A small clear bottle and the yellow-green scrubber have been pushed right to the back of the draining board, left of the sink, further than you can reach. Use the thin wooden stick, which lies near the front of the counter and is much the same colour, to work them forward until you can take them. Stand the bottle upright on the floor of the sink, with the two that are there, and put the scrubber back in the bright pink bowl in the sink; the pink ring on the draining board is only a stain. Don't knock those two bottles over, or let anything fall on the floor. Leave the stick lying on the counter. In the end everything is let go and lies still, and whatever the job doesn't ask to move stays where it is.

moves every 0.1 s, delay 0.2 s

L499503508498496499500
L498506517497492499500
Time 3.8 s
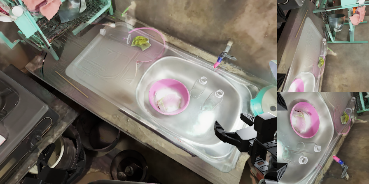C564 R577675311476559577595500530094e580663190 L441673287515524596599498485095e428629149

L500505524497490498487e491527516
L500506526496489498487e486532521
L502507530495489498479
L501507535495486497484
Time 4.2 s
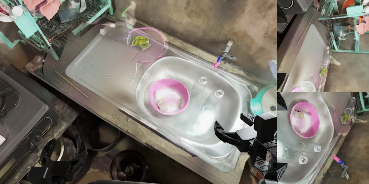C564 R577675311476559577595500530094e580663190 L439677294501531595600497500087e429638154

L502501524498491497491e498531526
L502501524498492497486e493530531
L499509530495488499489
L502504525498491498492
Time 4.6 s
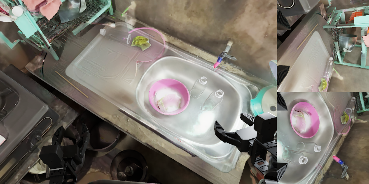C564 R577675311476559577595500530094e580663190 L438681304487538592598494516069e431652165

L502503526498491497486e510527538
L497511530494486498488e514530549
L501504526497491499491
L503505526497491498486
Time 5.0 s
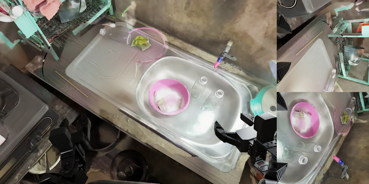C564 R577675311476559577595500530094e580663190 L437685315472545585594494535053e436664180

L499512529494487498488e510518550
L502507525497491498492e499514542
L500507526497492499490
L499515528495488498492
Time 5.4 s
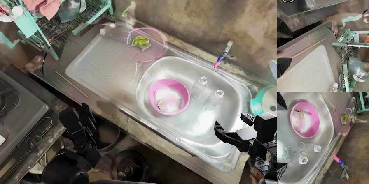C564 R577675311476559577595500530094e580663190 L437688325461550577588494548040e441671198

L501510526496490498494e497506542
L500511526496491498500e496503542
L498514528496489499500
L500512524497491499500
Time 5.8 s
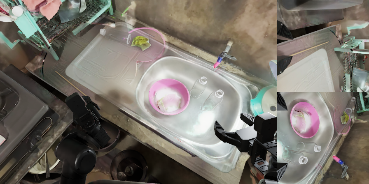C564 R577675311476559577595500530094e580663190 L436695336450557565577496563033e441673216

L502511519497493498500e498497532
L500511516497493499500e496496530
L499509516497494500500
L501506512498496500500
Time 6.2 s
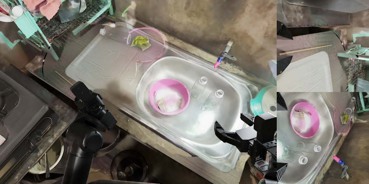C564 R577675311476559577595500530094e580663190 L435699342444561557570497571033e442673227

L500505509499496499500e494496517
L500505507499497499500e490496516
L500504507499498500500
L501504507498497500500
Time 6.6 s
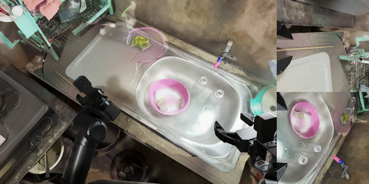C564 R577675311476559577595500530094e580663190 L435702346442563552566498576033e441671235

L500504506498497500500
L499503507499497500500e493496513
L498503505e489496512
L500500503
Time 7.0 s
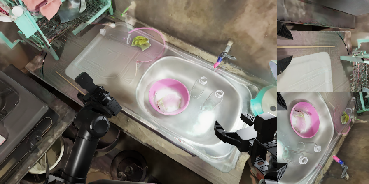C564 R577675311476559577595500530094e580663190 L435704348440565548562500578033e441670239

hold
hold
hold
hold
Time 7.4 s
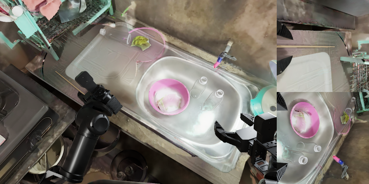C564 R577675311476559577595500530094e580663190 L435704349440564548562500578033e439670241

L500508500500500500494
L499515500500500500493
L499513499499500500495
L500511499499500500491
L501510500500500499493e491499503
L501510500500500500495e488498504
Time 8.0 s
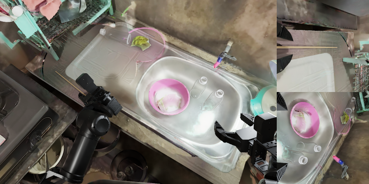C564 R577675311476559577595500530094e580663190 L435709349440564547562500578025e438670241

L499507501
L501506500
L500506500
L500507501
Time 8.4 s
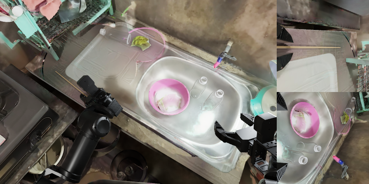C564 R577675311476559577595500530094e580663190 L435712349440564547562500579021e436669242

L501507500e493499503
L501504500500501500480e493499502
L500500501500501500480
L500500500500500500487
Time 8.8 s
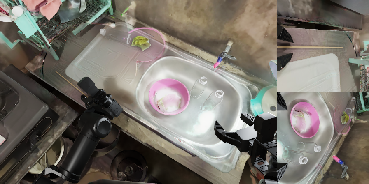C564 R577675311476559577595500530094e580663190 L435714349440564547562500578014e435669242

hold
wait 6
L505489498501503496498
L509477496502506493498
L511467495503509490498
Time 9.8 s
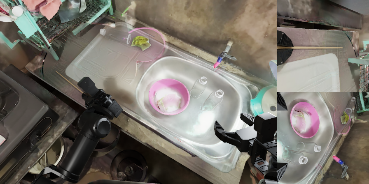C564 R577675311476559577595500530094e580663190 L436712348444566550564497576003e432669241

L513464494504510487498
L512464495505510486498
L513467496504510485498
L512471498504509484498
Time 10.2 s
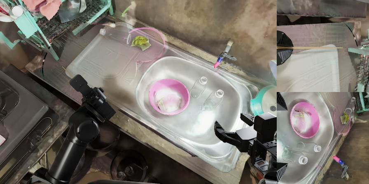C564 R577675311476559577595500530094e580663190 L442700346462572558572483567003e427670236

L511473500504508484498
L510475502503507483498e481495498
L510476504503507483498e480494500
L508476507503506483498
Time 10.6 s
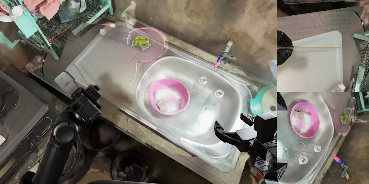C564 R577675311476559577595500530094e580663190 L448690346489576564573462557003e421669234

L510477508502505483498
L509478510501504483498
L510479512501503482498e490494510
L510480514500502481498e491493512
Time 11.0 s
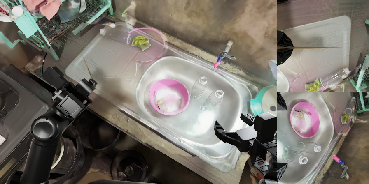C564 R577675311476559577595500530094e580663190 L453681348514574565565443551003e416667235

L510482515499502482498
L511482518498501482498
L512482519498500481498
L514482521497499481498e500493518
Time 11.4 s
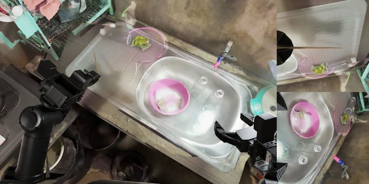C564 R577675311476559577595500530094e580663190 L458674354536569563548428550003e415665240

L514484521496498482498e499492519
L515485522496498483498
L517486523496497482498
L518486525495496482498
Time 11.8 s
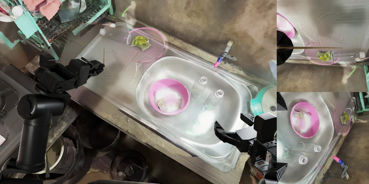C564 R577675311476559577595500530094e580663190 L464668362552560561526421555003e417663248

L517486526494495483498e507491520
L519486527494494483498e505490520
L519489527493494484498
L523491526493493484498
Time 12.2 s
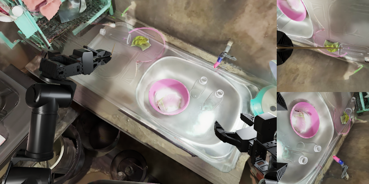C564 R577675311476559577595500530094e580663190 L470662373562550561501423563003e424661255

L522490528493492485498
L522490528493491485498e512488519
L521489530493490485498e509485520
L514496516496495494498
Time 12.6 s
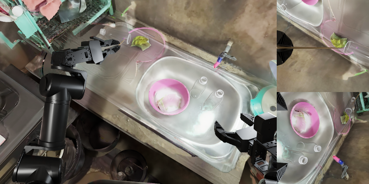C564 R577675311476559577595500530094e580663190 L479659384565542563475433570003e431657263

L517495516496495493498
L519494524493490489498e514486516
L516494517495494492498e504488513
L515495517496494495498
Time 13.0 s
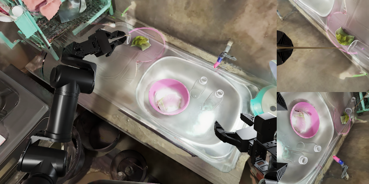C564 R577675311476559577595500530094e580663190 L486657393563538568457444571003e436653268

L515497522494490492498
L518494516496494493498
L512495514497494495498e503487512
L509497515496493495498e500486512
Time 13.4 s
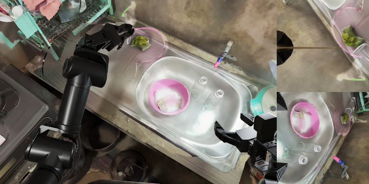C564 R577675311476559577595500530094e580663190 L493656399560537571446453570003e441648273

L512497512497495497498
L510497511498495497498
L507498506498497498498
L505498505499498499498
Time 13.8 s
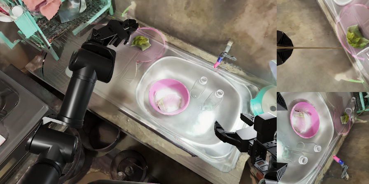C564 R577675311476559577595500530094e580663190 L496655405555537575436461567003e443643277

L505498506499498498498
L506499506499498498498
L505498506499497499498
L505499505498497499498
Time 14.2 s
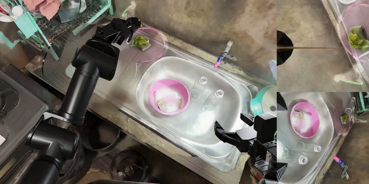C564 R577675311476559577595500530094e580663190 L498655407554537576433464565003e444640279

L506498505499498499498
L503498503
L501498501
hold
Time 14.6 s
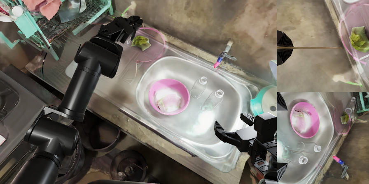C564 R577675311476559577595500530094e580663190 L500655409552538577431466564003e444638281

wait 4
L500508500
L500516501
L499528500
L499531500498500500498
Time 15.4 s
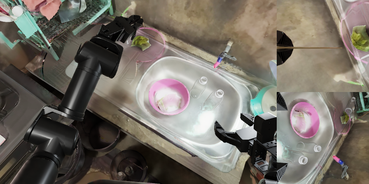C564 R577675311476559577595500530094e580663190 L500657409552537577431466563003e444638281

L498527496
L497520494
L497508489496500501498
L496500484493500501498
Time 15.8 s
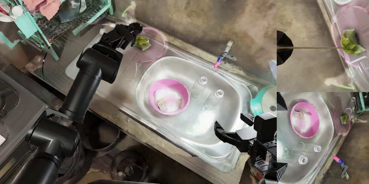C564 R577675311476559577595500530094e580663190 L499667408552538576431467564003e444640280

L495489480490500501498e501505497
L493488478486500502498e504498501
L494486481487500501498
L494486485489500501498
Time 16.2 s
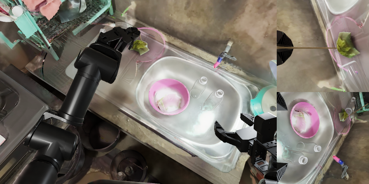C564 R577675311476559577595500530094e580663190 L496666400551551569431475568003e443641279

L496492492494500501498
L499495499
hold
hold
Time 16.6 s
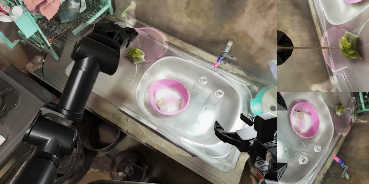C564 R577675311476559577595500530094e580663190 L495662397550558564432481571003e443638281

hold
L495500497497500500498
L490499495494500501498
L483496488493500501498
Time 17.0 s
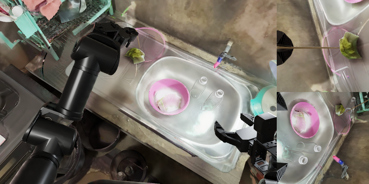C564 R577675311476559577595500530094e580663190 L494662396550559563432482571003e442637281

L480495481492500501498
L487497488495500501498
L493498488
L494499483e496516490
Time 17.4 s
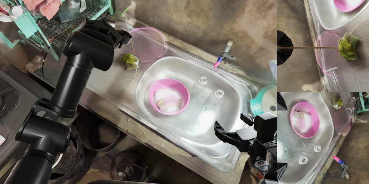C564 R577675311476559577595500530094e580663190 L487661391549566557432488572003e438637281

L493501483e496517489
L497501485
L497500492
L497501494
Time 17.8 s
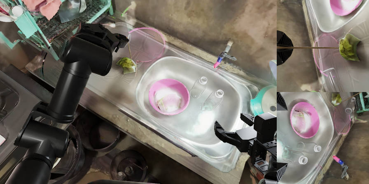C564 R577675311476559577595500530094e580663190 L485661385549566557432488573003e436640279

L497500493
L497501492
L498500492
L498501492
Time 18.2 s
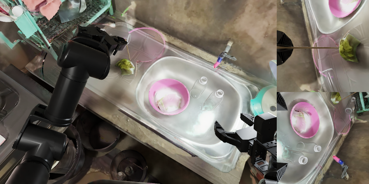C564 R577675311476559577595500530094e580663190 L484660382549566557432488572003e434643278

L498501493
L498501494
L499501497
hold
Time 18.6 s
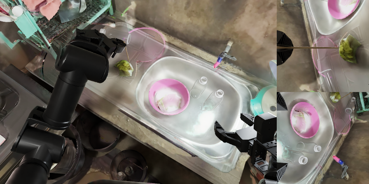C564 R577675311476559577595500530094e580663190 L483660380549566557432488572003e433644276

hold
hold
L499500506
L497500513
L491499515
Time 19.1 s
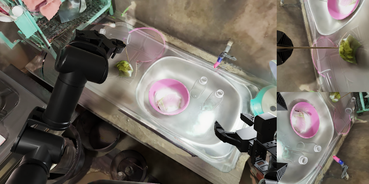C564 R577675311476559577595500530094e580663190 L482661380549566557432488573003e433644277

L485498513
L485498503
L488498493
L493499483
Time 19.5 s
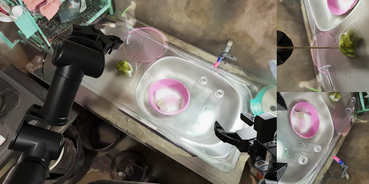C564 R577675311476559577595500530094e580663190 L478661384549566557432488573003e431643277

L494500477
L495500471
L495500470
L497500481e497512488
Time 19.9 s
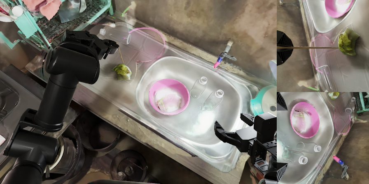C564 R577675311476559577595500530094e580663190 L475660375549566557432488572003e427646274

L498500484e499511489
L498500482
L497500482
L497500486
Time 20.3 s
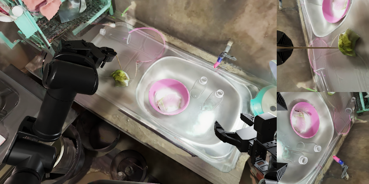C564 R577675311476559577595500530094e580663190 L474661366549566557432488573003e425651269

L498500489
L498500491
L498500492
L499500492
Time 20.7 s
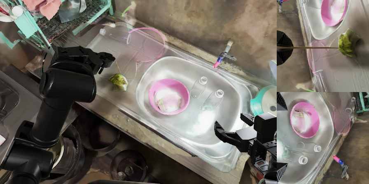C564 R577675311476559577595500530094e580663190 L473661362549566557432488573003e423653266

L499500492
L499500492
L499500495
L500500498
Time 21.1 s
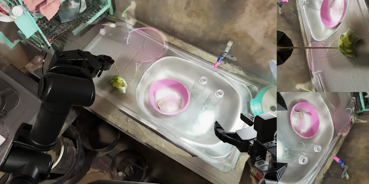C564 R577675311476559577595500530094e580663190 L472661360549566557432488572003e422653265

hold
hold
hold
R489503505499499500500 L499487504
R478505510499498499500 L498474509501499500498
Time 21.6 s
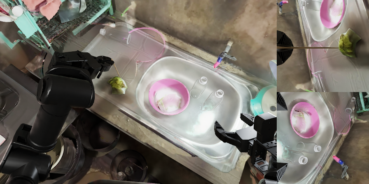C564 R577675311476559577595500530094e580663191 L472660359549566557432488572003e421652266

R471505513499496499500 L496467519503498500498
R471506513499496500500 L497469524504498500498
R477505510 L499476521503498499498
R474506511499497500500 L499486526505497499498
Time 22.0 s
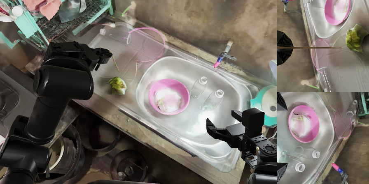C564 R567677316473560575594500534094e581665197 L471649366548564560430486571003e422648271

R469507514498496499500e505504522 L498493533506496499498
R468507515499496499500e504503525 L498497533505495499498
R469506514499496499500 L497499534505495499498e521500504
R467508514498496500500 L498502536506495499498
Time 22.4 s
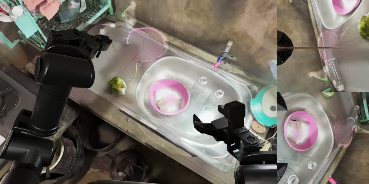C564 R555680322471562573593499537094e581667206 L471646378545559567427481565003e428646274

R466507515498496499500 L498505537506495498498
R479505509 L499504522503497499498
R477504510500497500500 L498503522503497499498e500494505
R473507513499497500500 L498501532506496499498e501491507
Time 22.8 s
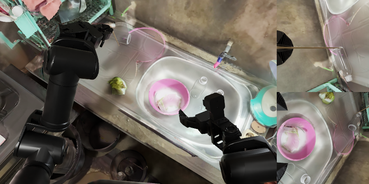C564 R545683326469564570591499541094e579668214 L471648389542554573423479561003e434645275

R466507514498496500500 L497504537506495500498
R479504509 L499503522503497499498
R478504510499497499500 L500502521503498499498
R473507513499497499500e495499522 L498502532505496499498
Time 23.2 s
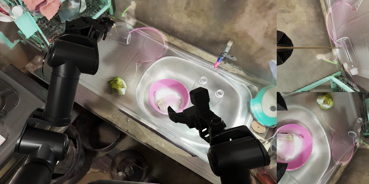C564 R535685330466565568589500545094e576669221 L471649400539549578420475555003e436642278

R466508515499496499500 L499505536506495498498
R468508515499496499500 L499504530505496499498
R466507515499496499500 L498504525503497499498
R467507515498496499500 L499502524503497499498
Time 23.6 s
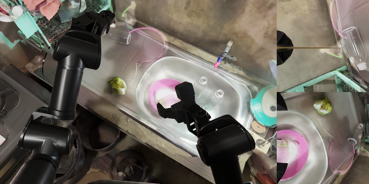C564 R524688336464567565587499549094e572669230 L470651413535542584417471548003e440638281

R466508516498496499500 L499500514502498499498
R467509516499497499500 L500500504
R466509515499497499500 L500498501
R467509514498496499500e491492525 L500498501
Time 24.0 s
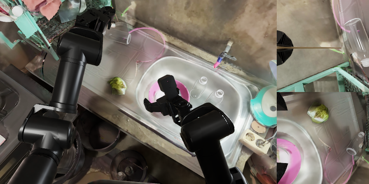C564 R509692343462569562585499553094e566668241 L470652419533539586416471546003e442634283

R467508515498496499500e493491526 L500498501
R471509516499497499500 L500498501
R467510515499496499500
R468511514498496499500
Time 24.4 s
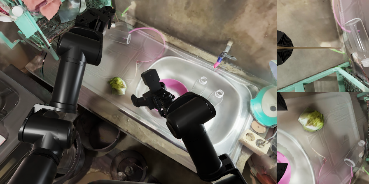C564 R497695348460570559582500557094e561665248 L470651419533539586416471546003e442634283

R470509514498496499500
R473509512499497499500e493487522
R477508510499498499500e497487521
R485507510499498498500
